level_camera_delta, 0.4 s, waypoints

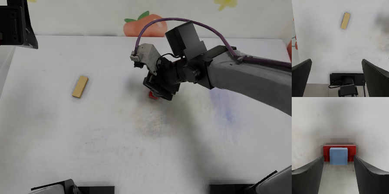R 40 579 259, -59 79 17, 30 2 95, 52. L -232 287 213, -1 86 50, 100 1 1, 87. Camera 614, 1 93 36, 100 -1 0

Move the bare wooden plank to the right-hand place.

R498473499500500501516 L500500500500500500501
